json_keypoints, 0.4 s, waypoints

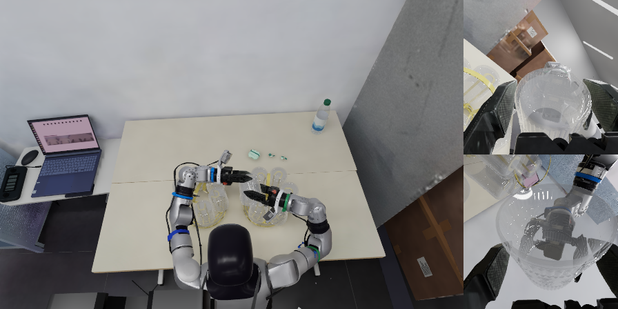R 271 -76 296, 48 86 -14, -57 44 69, 81. L 305 -72 323, -16 -98 6, -60 15 78, 70. Camera -129 -6 1128, 55 -1 -83, -6 -100 -3
{"right": {"points": [212.8, -179.4, 313.4, 299.6, -97.7, 260.9, 241.6, -53.6, 331.3]}, "left": {"points": [324.9, 46.3, 315.4, 278.1, -65.3, 357.8, 332.6, -78.5, 287.3]}}

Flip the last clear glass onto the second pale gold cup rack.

{"right": {"points": [202.1, -198.0, 316.1, 288.5, -116.1, 263.0, 230.0, -71.9, 333.5]}, "left": {"points": [325.5, 46.5, 314.8, 284.0, -66.6, 351.0, 329.4, -77.2, 292.0]}}
